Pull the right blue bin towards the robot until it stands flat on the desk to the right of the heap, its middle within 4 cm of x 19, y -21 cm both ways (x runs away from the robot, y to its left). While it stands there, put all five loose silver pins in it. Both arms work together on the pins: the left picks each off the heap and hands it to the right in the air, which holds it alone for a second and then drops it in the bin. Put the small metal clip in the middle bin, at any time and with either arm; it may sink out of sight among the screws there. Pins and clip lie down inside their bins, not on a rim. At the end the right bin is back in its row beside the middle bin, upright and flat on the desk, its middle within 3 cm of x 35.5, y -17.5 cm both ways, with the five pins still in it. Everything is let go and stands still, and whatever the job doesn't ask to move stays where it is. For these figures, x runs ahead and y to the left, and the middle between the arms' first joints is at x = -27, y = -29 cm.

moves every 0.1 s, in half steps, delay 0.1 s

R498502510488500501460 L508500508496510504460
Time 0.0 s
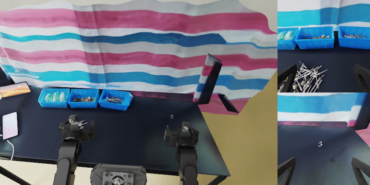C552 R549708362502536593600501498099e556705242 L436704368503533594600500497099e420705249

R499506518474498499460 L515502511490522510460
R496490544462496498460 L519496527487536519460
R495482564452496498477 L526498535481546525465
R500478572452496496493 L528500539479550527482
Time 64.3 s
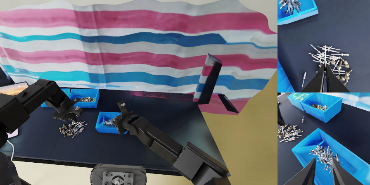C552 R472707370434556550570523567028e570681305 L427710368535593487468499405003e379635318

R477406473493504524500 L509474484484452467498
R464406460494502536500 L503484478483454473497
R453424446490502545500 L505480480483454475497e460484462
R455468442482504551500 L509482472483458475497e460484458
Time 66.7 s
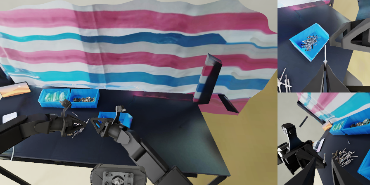C552 R453688359414508551537579549028e552698286 L444695355585547523545456422003e360637293

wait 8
R490506500496502504500
R480510503492502506500
R476510507492500504500
R481508511
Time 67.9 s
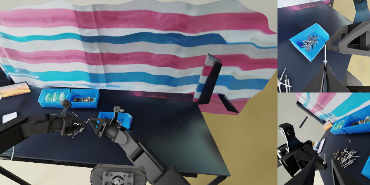C552 R449689359414508551534582546028e550698286 L444695355585547523545456422003e360637293

R487504515
R489498515
R493490512
R494490510e505488524
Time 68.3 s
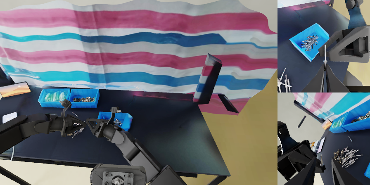C552 R446692359414509551534583543028e547699286 L444695355585547523545456422003e360637293

R499488512e509488522
R505488514506500496500
R509482522508502496500
R509482522508500498500
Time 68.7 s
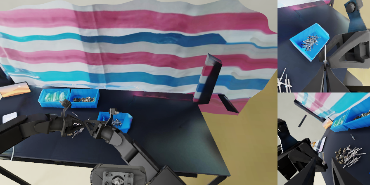C552 R445692358414508551533584542028e547698287 L444695355585547523545456422003e360637293

R509482520508500498500
R509488516
R508498508
R508500506
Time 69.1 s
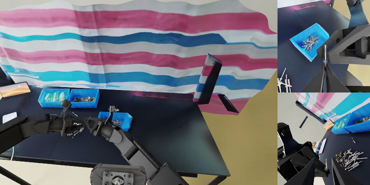C552 R445690360414507551533583545028e547698288 L444695356585547523545456422003e360637293

R506498506
R504498504
hold
hold
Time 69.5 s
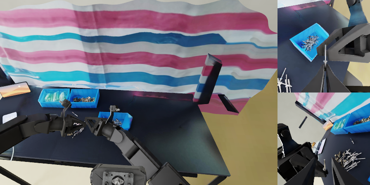C552 R446690360414508551534583545028e547697289 L444695356585547523545456422003e360637293

hold
R500500500500500500473
R500498500500500500473
R500498500500500500486
hold
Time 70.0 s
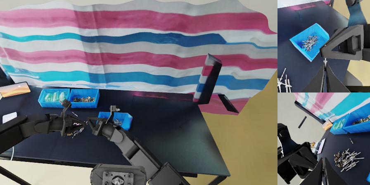C552 R446691361414508551534583545004e547697289 L444695355585547523545456422003e360637293

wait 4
L498500498500500500520
L498500498500500500520
L484492497500500500515
L470484493
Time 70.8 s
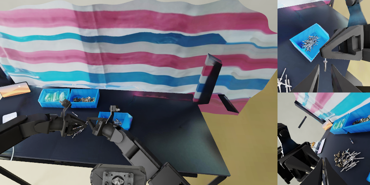C552 R446691361414508551534583545004e548697289 L444694355586546522544456422021e360636293

R506502504504500492498 L460488500502504506500
R514502509505498484498 L462496506507510512500
R531502519512494467498e542470546 L471506527513522521500
R541500526518492457498e551458558 L474516537515532529500
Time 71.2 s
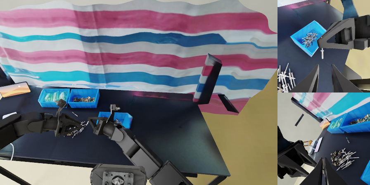C552 R450693363416521549547573549004e552693294 L437694354583555512536465414021e361634295

R546500530522492453498 L483520555519536529500
R543506526520492453498 L485528553520540531500
R539518520516490455498 L481528555518538531500
R545524526516492459498 L479526555518536533500
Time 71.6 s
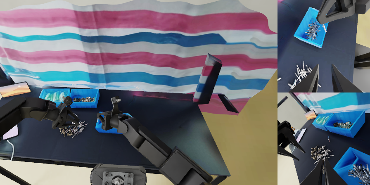C552 R459695369423542549564547561004e560685304 L433699362568573496511484402021e368635306

R543532526514494463498 L481526555518538533500
R541542524510496465498 L486520551517540529500
R535542520507496472498 L491514557517536527500
R529534519507498478498 L495512552517538527500
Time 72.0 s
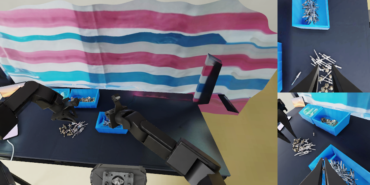C552 R465700373430552549569529567004e564679309 L428706369547588489485495401021e377636316

R523524515505500484498 L500512550517540525500
R514520507502500490498 L510508546517542523500
R510514504500500494498 L500514540520546531500e551430556
R508510502 L493522528516550535500e552436550
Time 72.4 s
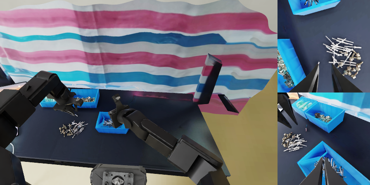C552 R467702374434556550570522568004e566677311 L426709380526596493459504409021e387633325

R506508502 L483532519512544537500
R506506502 L497534516509538530500
R506506502 L500536508505524518500
R504506502 L506532500500508506500
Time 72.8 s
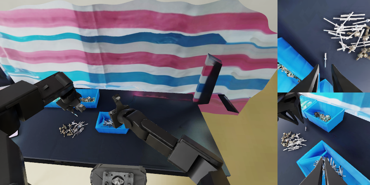C552 R467703375434556550570522568004e566677311 L423715384505600497437501423021e394627332

R504506502 L498528500
R502504502 L494530494
L496526494
L498518496
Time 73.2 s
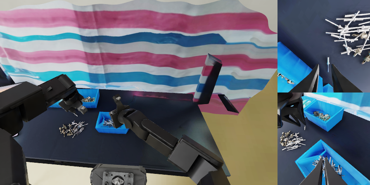C552 R468703375435556550571522567004e566677311 L424718385506600497437502423021e396628332

L498512498
L496512496
L496512496
L496510494
L496510494
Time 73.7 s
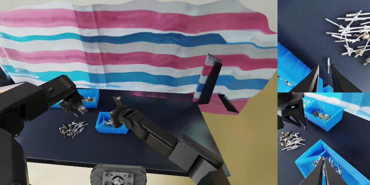C552 R468703375435557550571522567004e566677311 L423719385505600497436501423021e396629333

L500508496
L500504498
hold
hold
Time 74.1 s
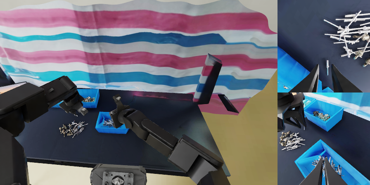C552 R468703375435557550571522567004e566677311 L423719385504600497436500423021e396629333

hold
R500500498500500500526 L498502498
R500500500500500500526 L496504494
R500500498500500500519 L496512492
L498516492
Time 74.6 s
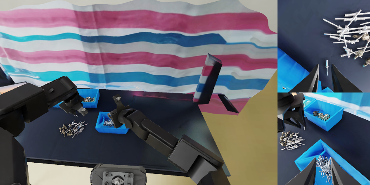C552 R468703375435557550571522567027e566677311 L423720384504600497436500423021e396630333

L498518494
L498518498
L494516502
L498514502
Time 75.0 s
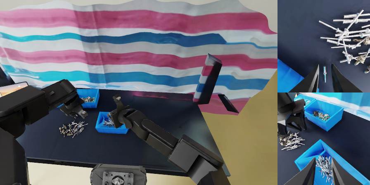C552 R468703375435557550571522567027e566677311 L422724383504600497436500423021e397632332

L504506500
L504502500
hold
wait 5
L504500500500500498478
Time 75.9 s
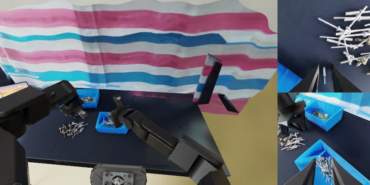C552 R468703375435557550571521567027e566677311 L422725383504600497436500423021e397632332

L504500500500500498478
L504500500500500498491
hold
L504486500
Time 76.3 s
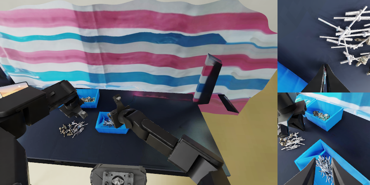C552 R468703375435557550571521567027e566677311 L422725383504600497436500423003e397632332

L502472500
L504460500
L506452500500498496498
L506452494495482486498
L513458489493468476498
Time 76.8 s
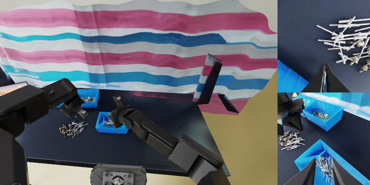C552 R468703375435557550571521567027e566677311 L424720380507599492440498420003e394631331

L515460481488460469498
L516468467482454463498
L511468469484450465498
L509464476484448465498e443530447
